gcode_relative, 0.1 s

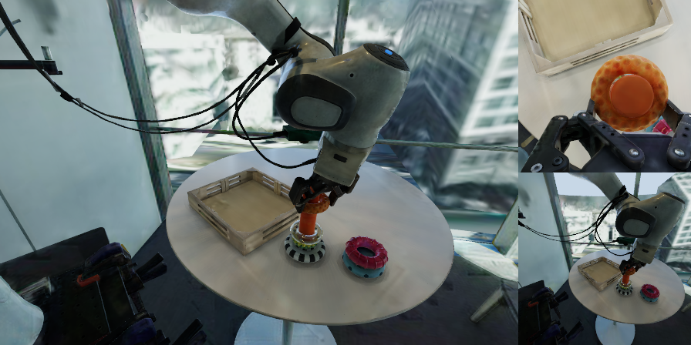R 602 -154 151, 10 33 -94, 95 -31 -1, 82. Camera 207 -444 489, 55 69 -47, 78 -62 0

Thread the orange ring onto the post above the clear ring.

G91 G1 X-0.3 Y0.0 Z-7.4 A0.0 B0.0 C0.0 S56.7
